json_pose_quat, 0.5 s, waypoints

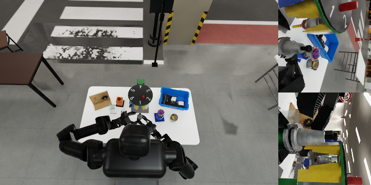R 375 -22 199, 71 70 0, 70 -71 -1, 31. L 358 -5 257, 44 -79 -43, -87 -49 1, 67. Camera -106 -16 1473, 51 0 -86, 2 -100 1
{"right": {"position": [0.375, -0.022, 0.199], "rotation": [0.270, -0.657, -0.265, -0.652], "gripper": 0.031}, "left": {"position": [0.358, -0.005, 0.257], "rotation": [0.273, 0.731, -0.424, 0.460], "gripper": 0.067}}

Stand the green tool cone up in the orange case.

{"right": {"gripper": 0.017}, "left": {"position": [0.373, -0.031, 0.241], "rotation": [0.272, 0.732, -0.424, 0.459], "gripper": 0.068}}
